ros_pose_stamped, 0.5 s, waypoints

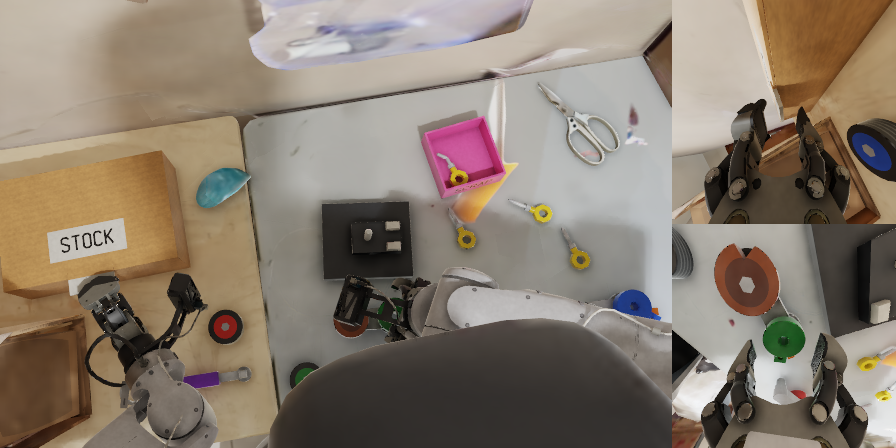R 268 -79 39, 12 22 -97, 89 -46 0, 79. L 370 370 94, 83 48 -28, -32 -1 -95, 36. Camera 183 36 1088, 23 -4 -97, -16 -99 0
right_pose: {position: {x: 0.2678, y: -0.0786, z: 0.0394}, orientation: {x: -0.847, y: -0.516, z: -0.110, w: 0.064}}
right_gripper: {position: 0.0794}
left_pose: {position: {x: 0.3696, y: 0.3703, z: 0.0943}, orientation: {x: -0.664, y: 0.448, z: -0.258, w: 0.540}}
left_gripper: {position: 0.0364}

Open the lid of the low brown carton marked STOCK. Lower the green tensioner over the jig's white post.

right_pose: {position: {x: 0.2659, y: -0.0769, z: 0.0234}, orientation: {x: -0.847, y: -0.515, z: -0.111, w: 0.068}}
right_gripper: {position: 0.0396}
left_pose: {position: {x: 0.3861, y: 0.3715, z: 0.1570}, orientation: {x: -0.671, y: 0.430, z: -0.237, w: 0.555}}
left_gripper: {position: 0.0363}
